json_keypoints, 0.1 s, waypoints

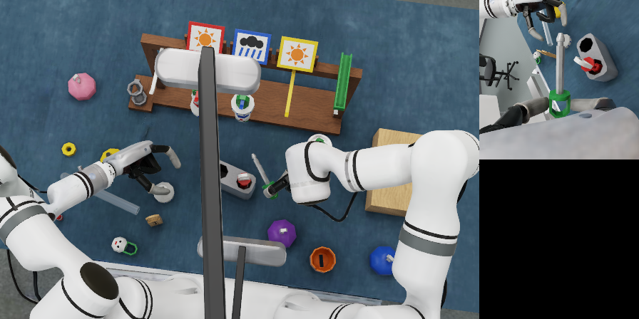R 253 -38 185, -24 72 -66, 57 -45 -69, 25, tips -1 94 124, -16 117 151, -14 79 81, -30 80 71, -46 83 61. L 278 181 95, -26 -93 -26, 91 -15 -38, 62, tips 3 79 136, 19 135 150, 18 80 81, 34 81 71, 54 79 71. Camera -4 -1 1354, 26 3 -97, 11 -99 0
{"right": {"points": [281.6, -123.6, 263.7, 240.3, -27.5, 200.6, 266.1, -47.7, 169.3], "thumb": [-1.2, 94.2, 124.5], "index": [-16.2, 116.6, 150.5], "middle": [-13.9, 79.2, 80.9], "ring": [-30.4, 79.8, 70.7], "little": [-45.9, 83.0, 61.2]}, "left": {"points": [309.1, 292.3, 126.6, 315.1, 174.8, 79.3, 240.5, 186.8, 110.8], "thumb": [2.9, 79.1, 135.9], "index": [18.7, 135.2, 150.1], "middle": [17.9, 79.8, 81.5], "ring": [33.5, 80.8, 70.6], "little": [54.4, 79.1, 70.8]}}

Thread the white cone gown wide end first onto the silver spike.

{"right": {"points": [281.6, -124.5, 263.4, 247.4, -33.2, 192.7, 258.7, -42.0, 178.7], "index": [-16.2, 116.4, 150.5]}, "left": {"points": [297.0, 307.4, 125.6, 318.2, 197.3, 64.2, 233.1, 204.0, 85.9], "thumb": [2.7, 80.0, 135.2], "index": [18.8, 134.9, 150.1]}}
